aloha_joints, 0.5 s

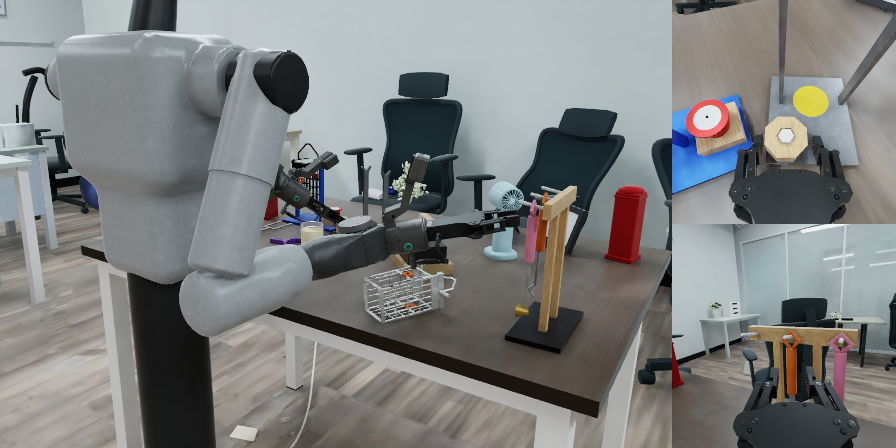R joints -25 4 3 -115 -6 -7 -65, 307 -486 185, 39 -89 22, -91 -41 -2, 32. L joints -70 32 103 -85 -92 4 30, 590 46 33, 75 -34 -56, -41 -91 0, 59. Camera -606 -781 417, 79 56 -26, 58 -81 0
[-1.213, 0.561, 1.799, -1.476, -1.608, 0.065, 0.529, 0.82, -0.436, 0.068, 0.049, -2.012, -0.109, -0.117, -1.137, 0.44]

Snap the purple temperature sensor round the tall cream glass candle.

[-1.282, 0.732, 1.820, -1.685, -1.579, 0.129, 0.494, 0.44, -0.436, 0.068, 0.049, -2.012, -0.109, -0.117, -1.137, 0.44]
